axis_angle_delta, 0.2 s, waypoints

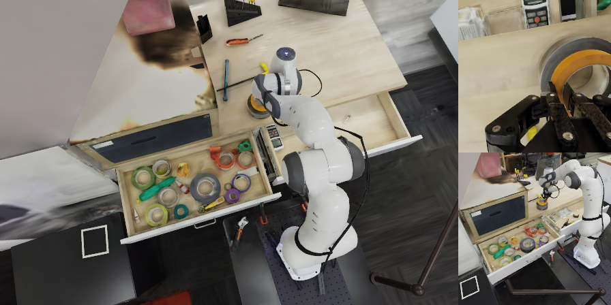R 649 -88 80, 0 1 -100, 17 98 0, 15. Camera 115 285 1269, 27 -9 -96, -29 -96 0

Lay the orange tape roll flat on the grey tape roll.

position: -0.2 -0.1 -0.1; rotation: -0.94 0.00 -0.34 0.2; gripper: 0.0
